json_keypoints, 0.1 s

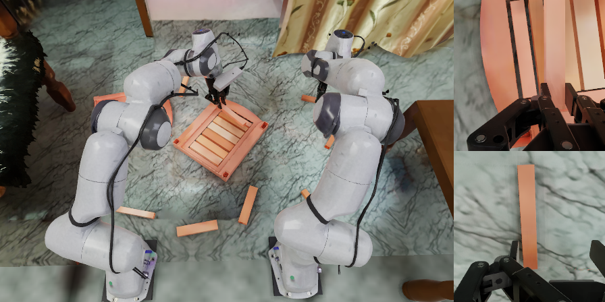R 683 -499 81, -2 -5 -100, -95 32 0, 80. L 629 -45 94, -25 -22 -94, -70 71 2, 22. Camera -129 -30 1114, 46 -3 -89, -3 -100 2
{"right": {"points": [685.0, -493.7, 201.1, 730.4, -515.0, 81.1, 635.4, -483.4, 81.3]}, "left": {"points": [658.5, -19.1, 207.2, 613.7, -30.3, 94.4, 643.5, -60.2, 93.5]}}

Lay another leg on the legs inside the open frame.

{"right": {"points": [701.3, -517.5, 184.8, 748.5, -530.7, 64.5, 652.9, -502.7, 65.1]}, "left": {"points": [670.3, -41.7, 203.2, 636.4, -67.3, 90.5, 652.2, -80.1, 90.5]}}
